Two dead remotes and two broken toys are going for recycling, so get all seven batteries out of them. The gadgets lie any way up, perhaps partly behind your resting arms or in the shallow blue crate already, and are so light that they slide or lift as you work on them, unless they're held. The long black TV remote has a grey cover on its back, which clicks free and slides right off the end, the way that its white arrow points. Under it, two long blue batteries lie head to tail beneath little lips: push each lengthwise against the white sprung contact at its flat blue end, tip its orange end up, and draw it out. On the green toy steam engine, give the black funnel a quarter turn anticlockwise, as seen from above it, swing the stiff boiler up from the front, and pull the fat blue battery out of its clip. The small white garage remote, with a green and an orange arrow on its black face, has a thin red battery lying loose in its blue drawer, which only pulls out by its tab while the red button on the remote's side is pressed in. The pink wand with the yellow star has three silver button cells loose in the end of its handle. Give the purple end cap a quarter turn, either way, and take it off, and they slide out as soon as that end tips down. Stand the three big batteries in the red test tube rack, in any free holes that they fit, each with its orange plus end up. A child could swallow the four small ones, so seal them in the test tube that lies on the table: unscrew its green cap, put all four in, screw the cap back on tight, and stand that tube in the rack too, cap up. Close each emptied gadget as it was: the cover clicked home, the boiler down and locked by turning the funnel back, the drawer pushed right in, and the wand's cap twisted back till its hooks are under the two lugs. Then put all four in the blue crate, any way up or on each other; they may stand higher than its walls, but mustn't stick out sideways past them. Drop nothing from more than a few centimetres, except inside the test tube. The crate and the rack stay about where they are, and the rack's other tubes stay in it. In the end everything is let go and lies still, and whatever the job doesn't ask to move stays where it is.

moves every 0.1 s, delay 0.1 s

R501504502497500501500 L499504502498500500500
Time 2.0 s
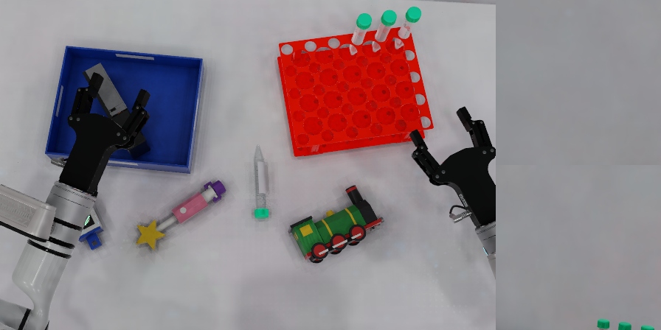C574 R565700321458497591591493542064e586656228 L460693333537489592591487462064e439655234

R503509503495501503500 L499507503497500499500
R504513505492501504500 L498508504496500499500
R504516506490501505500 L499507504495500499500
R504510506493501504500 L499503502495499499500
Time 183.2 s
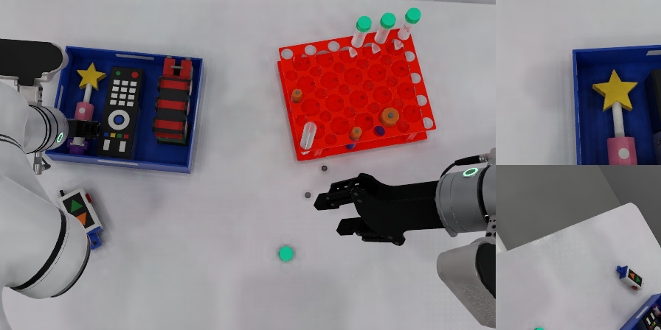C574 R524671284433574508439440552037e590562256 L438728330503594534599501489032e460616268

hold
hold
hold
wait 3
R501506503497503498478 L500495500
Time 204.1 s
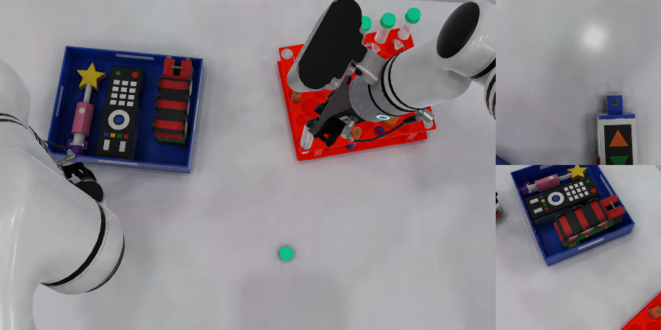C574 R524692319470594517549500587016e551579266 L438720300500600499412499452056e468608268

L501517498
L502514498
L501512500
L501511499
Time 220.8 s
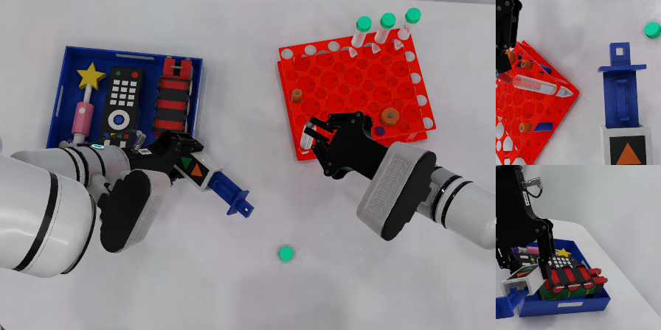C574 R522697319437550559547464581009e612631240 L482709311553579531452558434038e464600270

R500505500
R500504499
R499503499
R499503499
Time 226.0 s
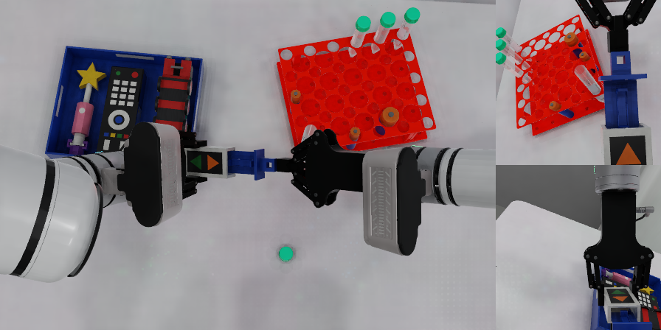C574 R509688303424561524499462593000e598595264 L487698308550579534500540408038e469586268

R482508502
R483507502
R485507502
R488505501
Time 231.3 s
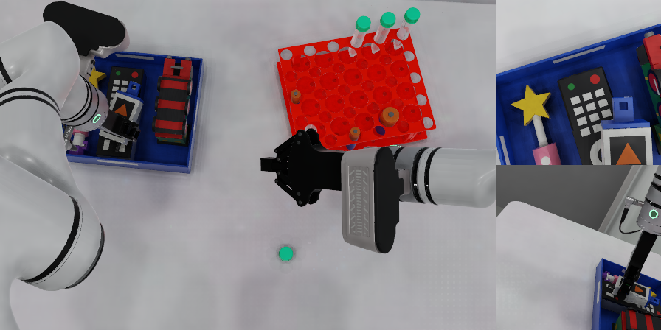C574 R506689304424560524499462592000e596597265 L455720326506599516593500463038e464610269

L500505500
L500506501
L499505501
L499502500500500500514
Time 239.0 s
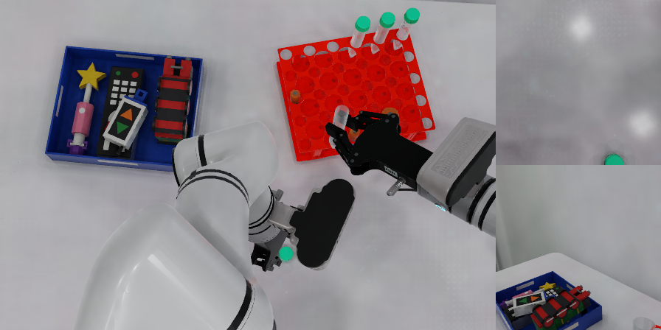C574 R530693319432544559567505574016e615620245 L514718282522597492454503411034e493596255

Le493496506
L499499503
hold
L501500498
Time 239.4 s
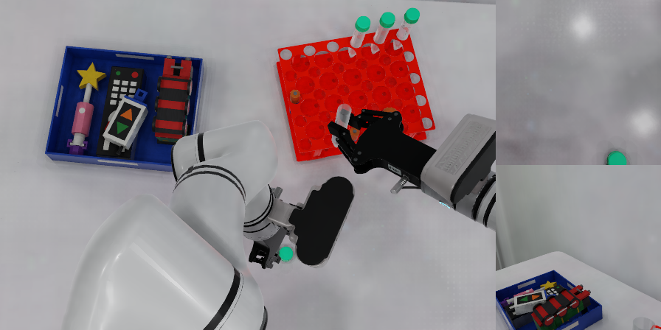C574 R530693319432544558567506574016e615618246 L513718283522597492454503411034e492595256

hold
hold
hold
hold
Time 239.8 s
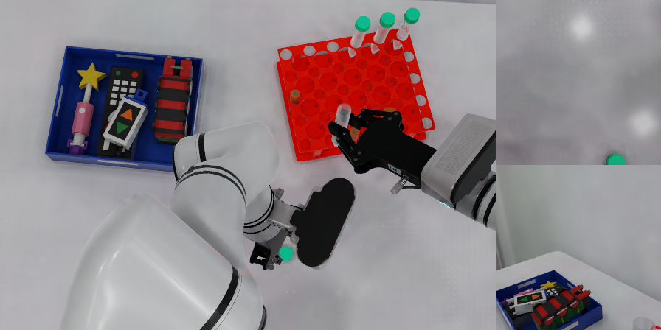C574 R530693319432544558567505574016e615618246 L514718282522597492454503411034e492595256

hold
L501504500
L501507500
L502515499
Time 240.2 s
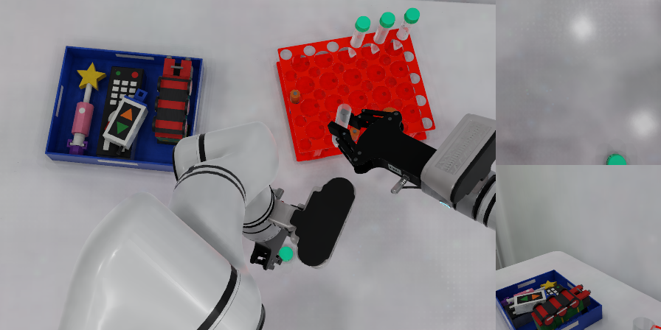C574 R530693319432544558567505574016e615618246 L514719282522597492454503411034e492597256

L502519499
L502516497
L502514497
L502512499e494509504
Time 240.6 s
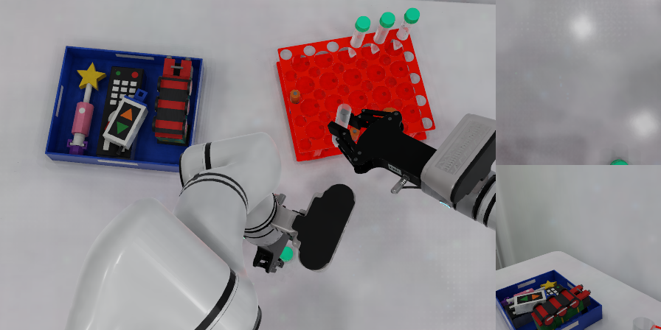C574 R530693319432544558567505574016e615618246 L515725282522597492454503411034e491602257

L502511498e493508505
L501508500
L502507501
L501506499
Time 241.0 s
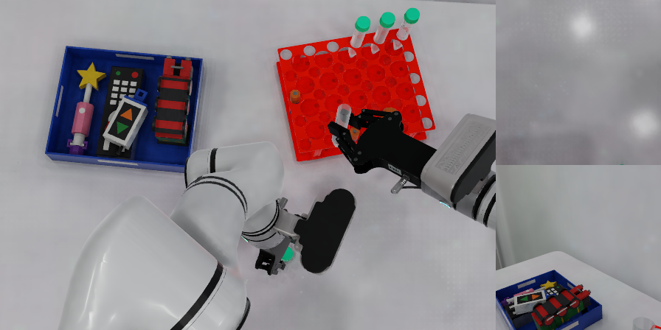C574 R530693319432544558567505574016e615618246 L516729282522597492454503411034e490605258

L501506498
L501507499
L501506499
L500503499500501500466e495502504
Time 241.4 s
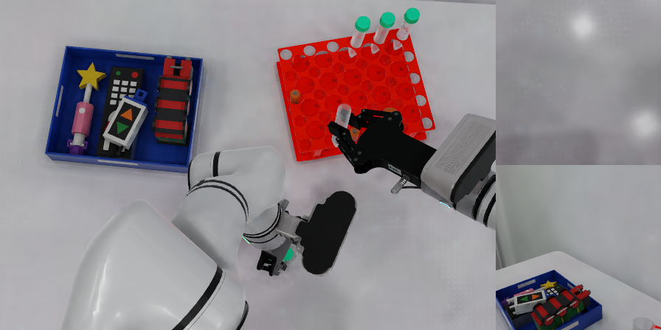C574 R530693319432544558567505574016e615618246 L516731281522597492454503411034e489607258

L500501500500501500466e495500504
L500500502500501500479
L501500501500500500480
L500500500500500500480
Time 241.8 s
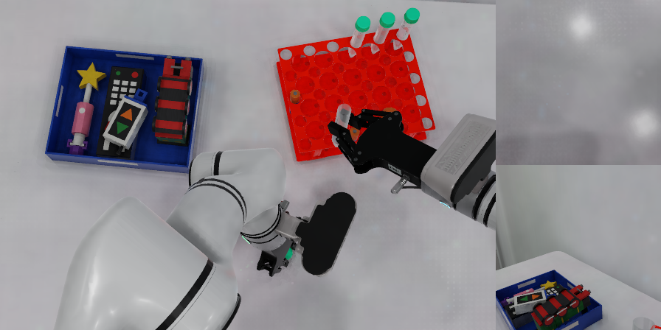C574 R530693319432544558567505574016e615618246 L516732282522597492454503411020e488607259

L500500499500501500480
hold
hold
hold
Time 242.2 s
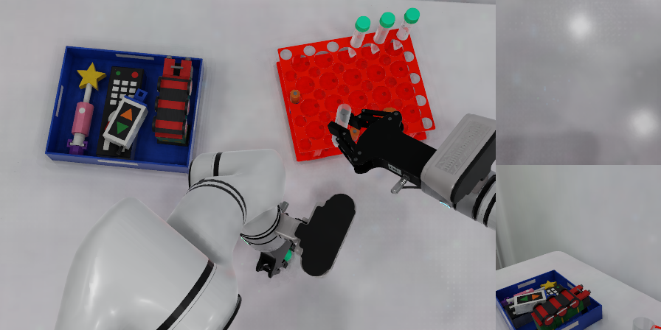C574 R530693319432544558567505574016e615618246 L516732281522597492453503412020e488607259

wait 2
L500496501
L500492500
L500483500
L500475500
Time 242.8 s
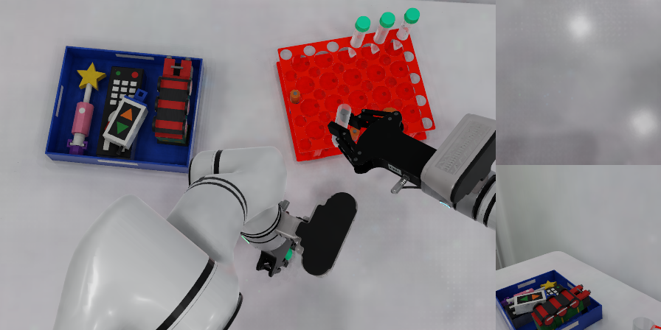C574 R530693319432544558567505574016e615619246 L516729281521597491453502412020e488604259

R498499497500501498490 L499477501497478499490
R496499495500501497490 L496483499492456499490
R494499493498501497490 L493486499490449498490
R495500493498501496490 L493486500490449498490
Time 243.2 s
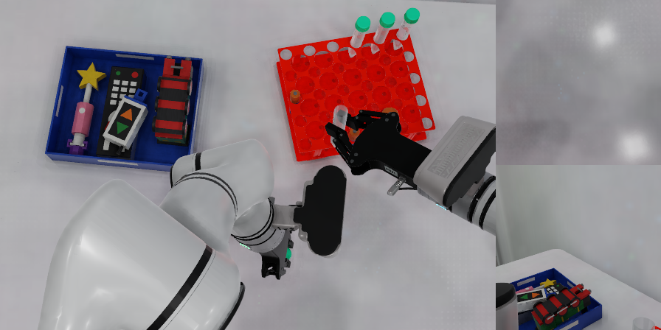C574 R529692318434547559567502574016e616621242 L515721280527596494501494400020e487594260

R494498492499500497490 L492486501488449497490
R494501491498501497490 L492486502488450496490
R494501492499501496490e495534473 L491486503487449495490
R493501491499501496490 L490487503486449495490
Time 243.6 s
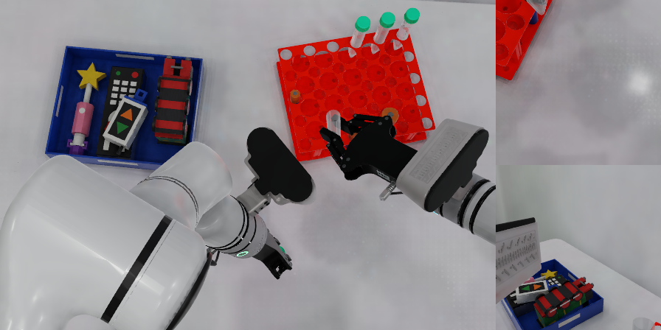C574 R526691316437551559567498574016e616629235 L512716280534594499566475429020e482587262

R493502492500500495490 L489487505485450494490
R492499493500500496490 L490487505484451493490
R492499493500499496490 L489487506483450492490
R492499494501499495490 L489487506482451491490
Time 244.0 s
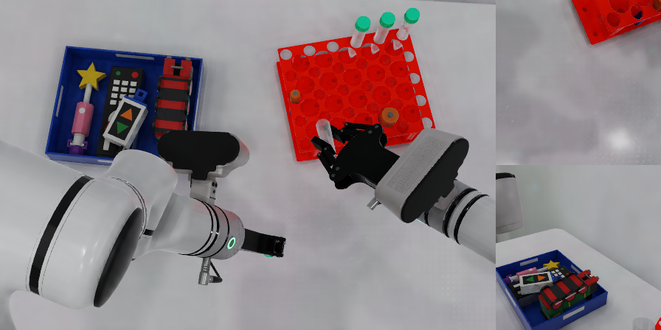C574 R524691313441555559567493574016e613638229 L509710282542591505591458497020e472583266

R492499495502499494490 L488487507480452490490
R491499494502499495490 L489486508480453489490
R492499495502499495490 L490486508479454488490
R492499495502500494490 L490486508478454487490
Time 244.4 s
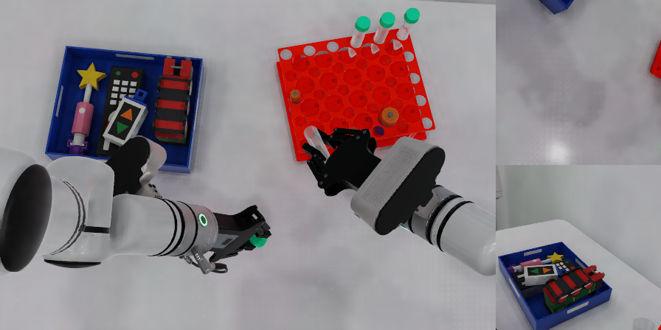C574 R521692311445559559565485575016e609642229 L505705284550586510561457567020e460580268

R491499495503499494490 L490486509477456486490
R490498495503498494490 L491485509475456485490
R491500495503499494490 L490486510474458484490
R489499496504498494490 L491486510474460483490
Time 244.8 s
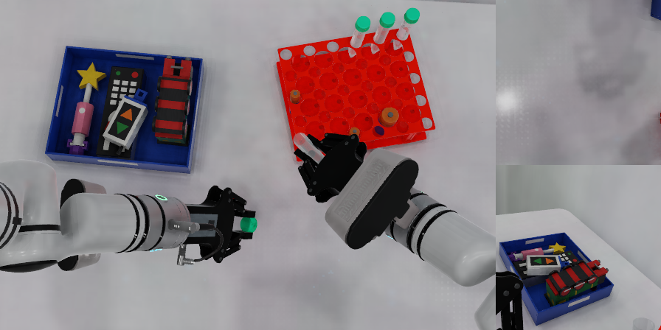C574 R519691310450561562562475575016e604646229 L501699288559579515497483599020e446580269

R489500495505498493490 L491486511473462482490
R490500496506498492490 L493486511471462481490
R489501496506498493490 L492487511469465481490e487508499
R489501497506498493490 L494488511468466480490e490510500
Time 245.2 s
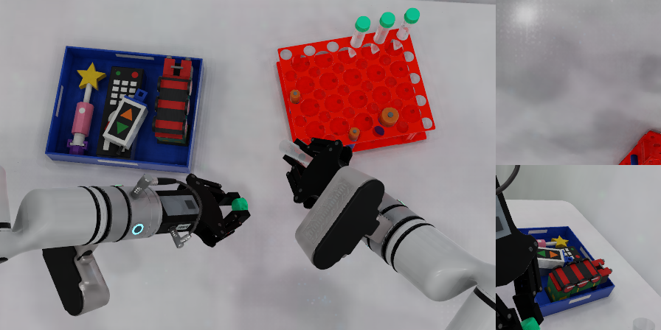C574 R515692309455561565557463574016e598650229 L499693292570569519446533577020e437583268

R489501497507498492490 L497488511468469480490
R489501497507498491490 L498489510466470479490
R489502498508498491490 L498491510464473479490
R489503499509498491490 L499492510463474478490
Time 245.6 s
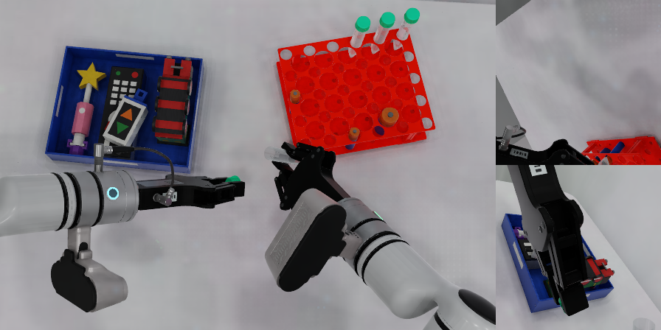C574 R511693308461559571549448570016e592654228 L498688298580556522440578519020e433589268

R489504499509498491490 L501493509464478479490
R490504499509498492490e488504500 L502494508465481480490
R493504500507499494490e494501504 L503497505476488486490
R496502501505499495490 L502500502485494491490
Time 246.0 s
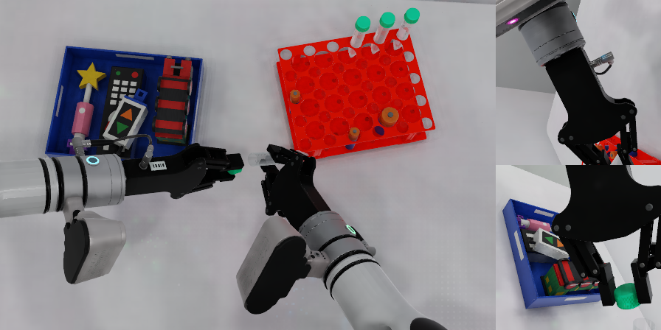C574 R508694308466554577541435564016e587656227 L499684302587544522465587465020e431597269

R498500501502499498490 L501501500492498495490
L500502498
L500502498
hold
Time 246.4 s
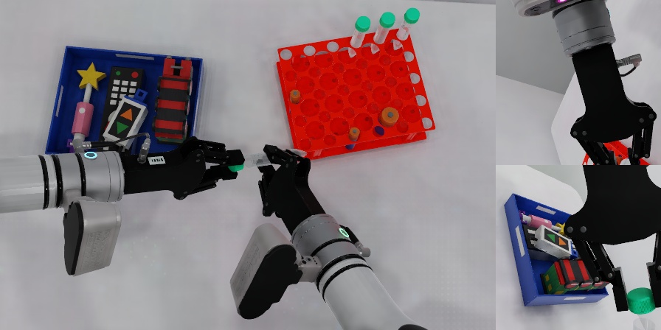C574 R507694308466554577539433563016e586656228 L499684302589541520470586459020e431600268

hold
L500501498
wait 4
L501500498
L502500497500500501490
L502500498
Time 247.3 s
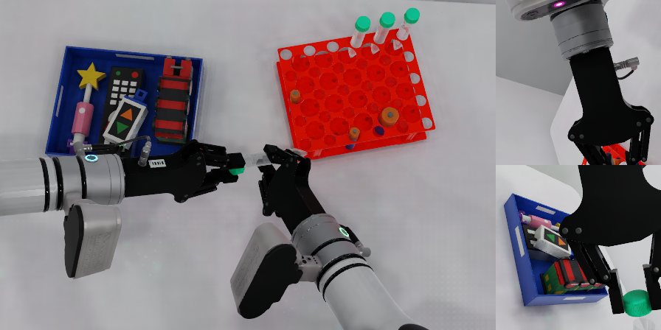C574 R507694308466554577539433563016e586656228 L499685301589542520469585458020e431600269

L501499500500500501490
hold
hold
hold
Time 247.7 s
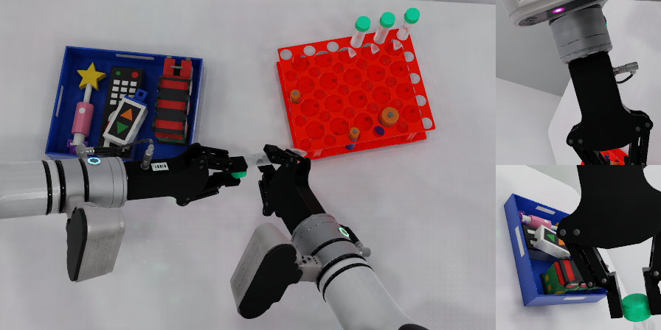C574 R507694308466554577539433563016e586656228 L500685301588543520468585458020e432599269

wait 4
L502500501499500500490
L503501502498500501490
L504502502
L505502502
L504502501
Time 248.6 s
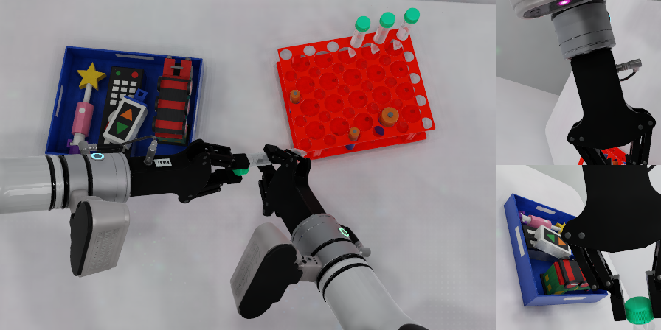C574 R507694308466554577539433563016e586656228 L501685301588544519467584456020e433599269

L504501502
L504500502500501500490
L504499502499501502490
L503500501496502506490
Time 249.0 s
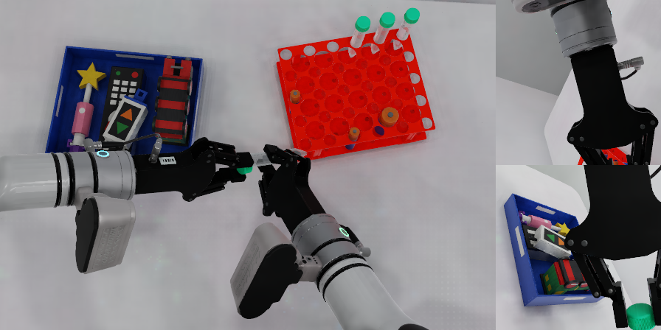C574 R507694308466554577539433563016e586656228 L502686302587545518466583456020e435598270

L503500501494503509490
L504500502494504512490
L505500502493505514490
L506501501496504508490
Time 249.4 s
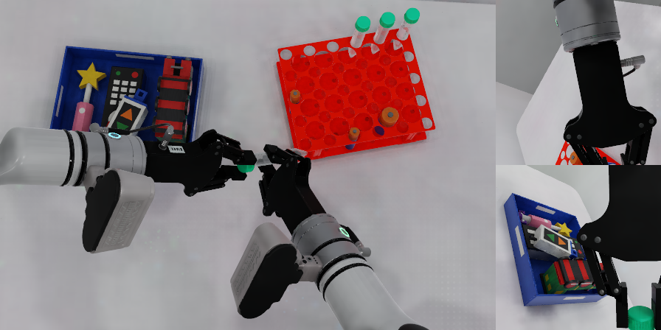C574 R508695308467554577539433563016e586656228 L502686303579560509452571447020e442592271

L507502501500503502490
R498500499 L504503498504505502490
L503501497508509503490
L502501497518519507490
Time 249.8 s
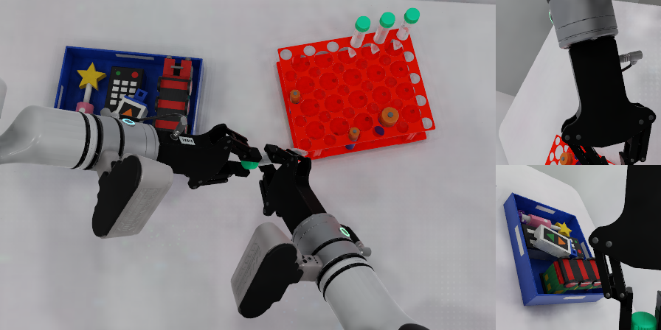C574 R508694308466554577539433563016e586656228 L503687304577564508445571456020e447588271

L502501497527527511490
L502501498531531513490
L502500498533533514490
L502500498534534514490
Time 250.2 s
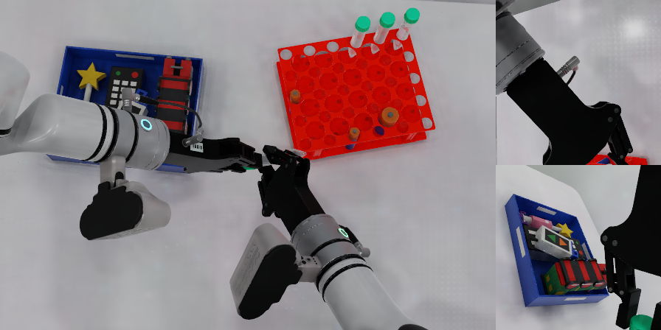C574 R507694308466554577539433564016e586656228 L503688304567574507426565517020e452582269

L501500499533534514490e519476492
L501499499533533514490e516478491
L502500499533532514490
L501500499533532514490
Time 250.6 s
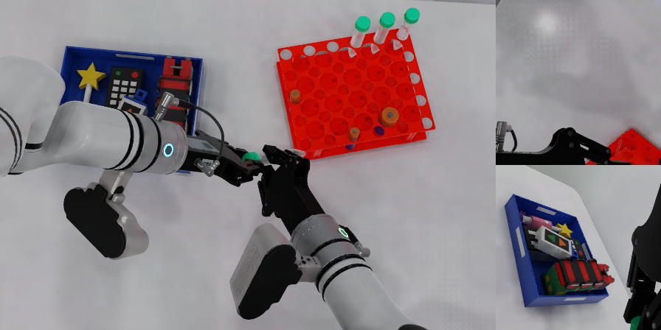C574 R507694308466554577539433563016e586656228 L503688304556581516441525577020e455574267

L500499500531529513490
L499499499518516508490
L500498500513512505490
L501500499515515506490
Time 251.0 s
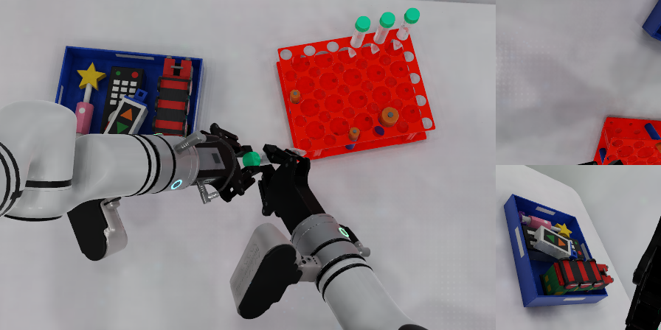C574 R507694309466553578539433563016e586656228 L503688305551582527471487595020e452570265

L501500497519519507490
L500500499515513505490e530497498
L502499500520519508490e544501497
R502501500 L503499501530530513490
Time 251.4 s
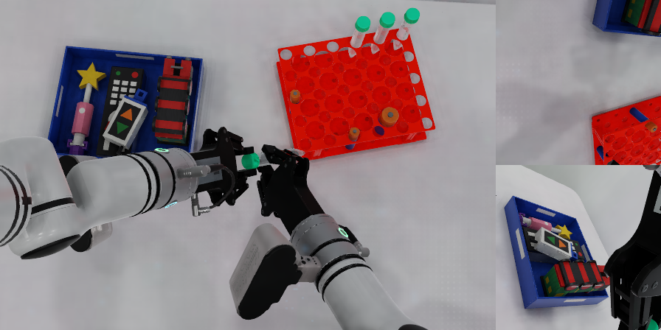C574 R507694308466553577539433563016e586656228 L502688305551578536499459591020e458571265

R502501500 L504500500534533514490
R502501500 L504500499534532513490
L504500499533532513490
L504500499533533513490
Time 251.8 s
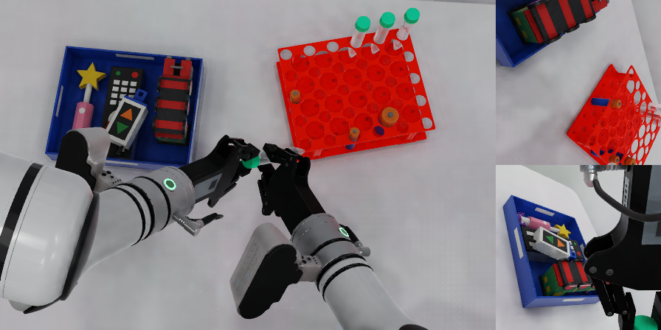C574 R507694309466553578539433563016e586656228 L503687305555568547548427549020e472580265

L504500498532532512490
L504500498530529511490
L504500498521521508490
L503500498513513504490e496514503
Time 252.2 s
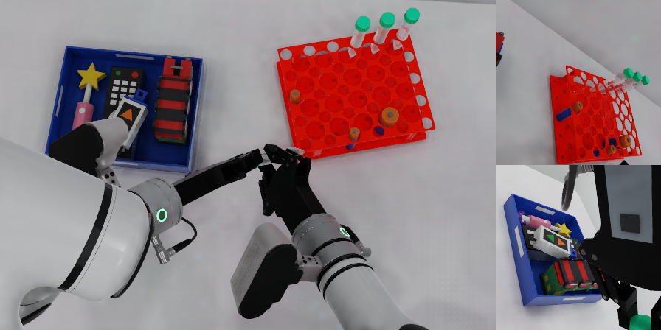C574 R508694308466554577539433563016e586656228 L503687305564559549570429494020e475592266

L502498499506507501490e495505502
L500497499
L499495498
L498493497
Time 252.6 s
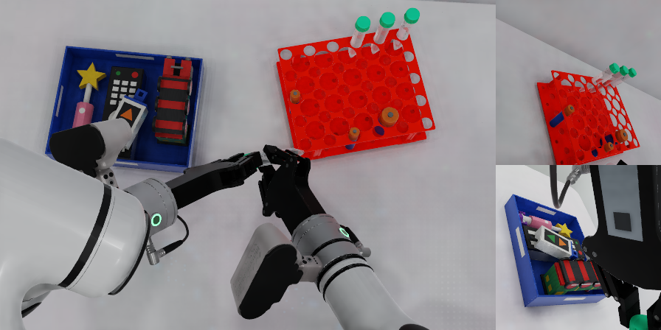C574 R507694308466553577539433564016e586656228 L502687305566557548571430486020e474594267

L498494497
R504502501 L500495498
R505503501 L501496499
R506504502 L502497499
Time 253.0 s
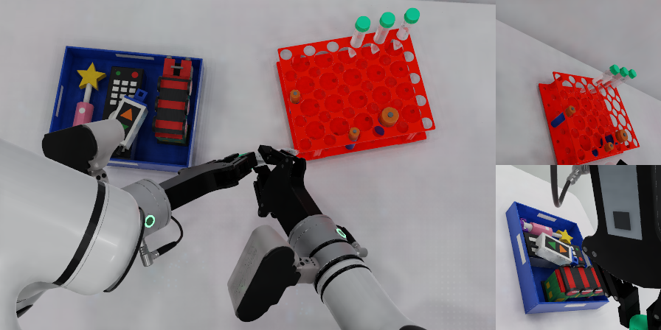C574 R505693308464553577539433564016e586656228 L501686305566558549571431486020e473593267

R506504502 L502497499
R506504502 L502497499
R506505501 L503497499
R507505501 L503498499
R507505501 L503498499
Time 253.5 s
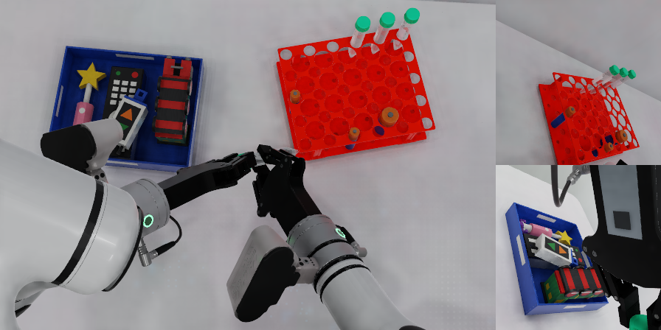C574 R505693308464552577539433563016e586656228 L501686305566557549571430486020e473593267

R507505501 L502498499
R507505501 L502498499
R507505501 L503498499
R507505501 L503498499
R507505502 L503498499
R507505502 L503498499
R507505501 L503498499500500500517
R507505501 L503498499500500500517
R507505502 L503499499501500499514
L498502501
R498499500 L497503501
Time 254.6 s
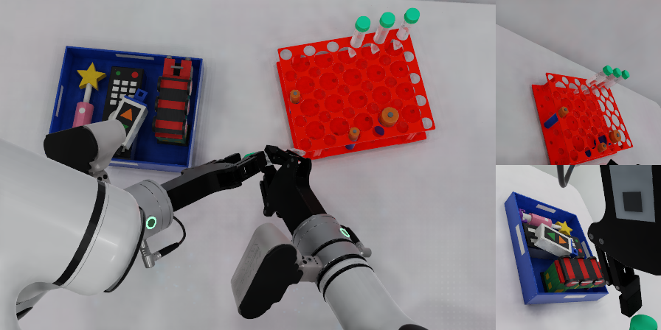C574 R508695308467554577539433563016e586656228 L502685304567556549569430485035e474593267

R498499500 L498502501
L498501501
L496499498
L494497496
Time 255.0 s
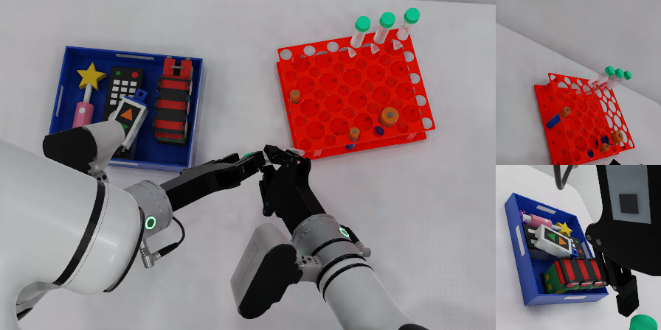C574 R507695308466554577539433563016e586656228 L502685304566556549570430486035e473593267

L489491492
L484486488
R501498501499500506490e512494507 L489490492
R501497503497500512490e521491504 L496496498
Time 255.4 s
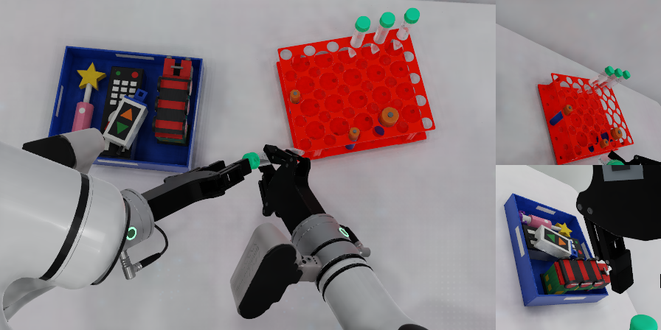C574 R507694308464553577543436564016e589655227 L497681301566557549570430486035e471592268

R511499512493501524490
R519500519488503536490
R536511528485507538490
R540517531485509538490
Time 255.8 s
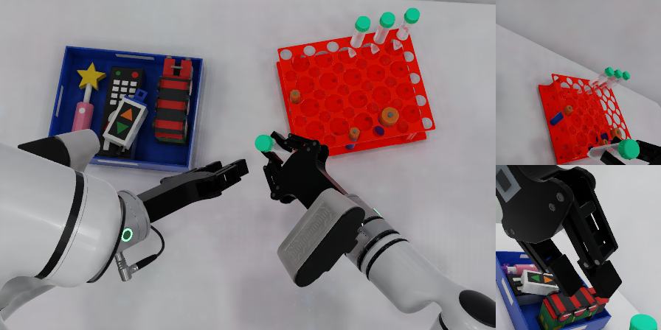C574 R512694315444543571567472569016e599651225 L497681301566556549570430486035e471592268

R531518523489508526490
R519514513493506516490
R504505505497503508490
R501501502
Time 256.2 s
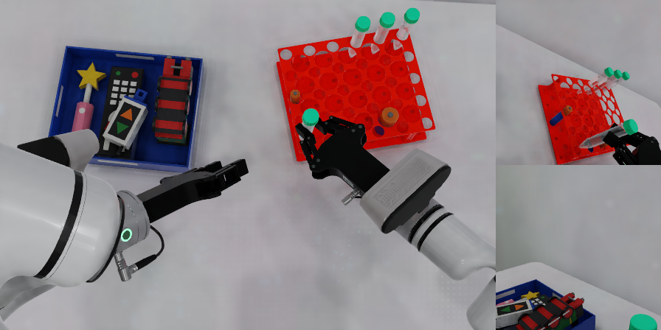C574 R521700322440535572577500564016e602650224 L497681301566556549570430486035e471592268

hold
hold
hold
R502501500500500499490
R503502499498500497490
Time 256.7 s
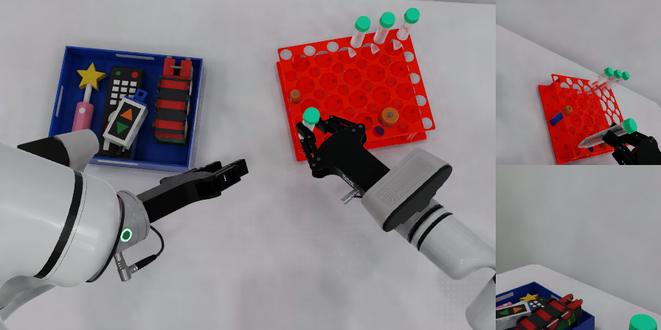C574 R521700322440535572577500564016e601650224 L497681301566556549570430486035e471592268

R503509499498500497490
R501514500499500498490
R500519499
R498516499
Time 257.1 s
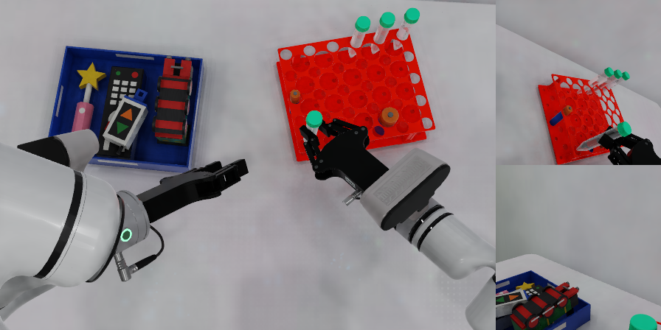C574 R522705321442539572577499563016e601650224 L497681301566556549570430486035e471592268

R499513500
R500510501
R499508501
R499507500
